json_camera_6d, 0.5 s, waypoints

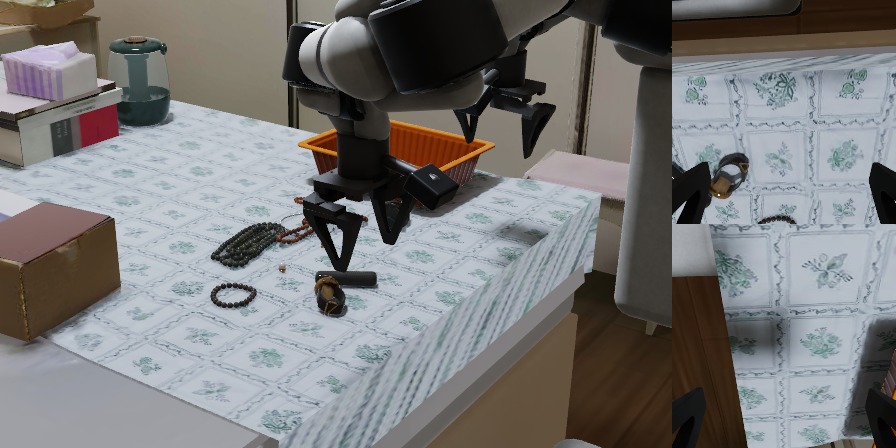R 232 -116 1479, -1 90 44, -80 -27 54, 89. L 33 27 1160, 3 93 37, -61 31 -73, 89. Camera 616, 0 -92 -39
{"right": {"position": [0.232, -0.116, 1.479], "rotation": [-0.600, 0.344, -0.722, -0.800, -0.268, 0.537], "gripper": 0.089}, "left": {"position": [0.033, 0.027, 1.160], "rotation": [0.789, 0.208, -0.578, -0.614, 0.309, -0.726], "gripper": 0.089}}

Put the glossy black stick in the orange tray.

{"right": {"position": [0.232, -0.116, 1.479], "rotation": [-0.600, 0.344, -0.722, -0.800, -0.268, 0.537], "gripper": 0.089}, "left": {"position": [0.038, 0.030, 1.083], "rotation": [0.815, 0.195, -0.545, -0.578, 0.316, -0.752], "gripper": 0.089}}
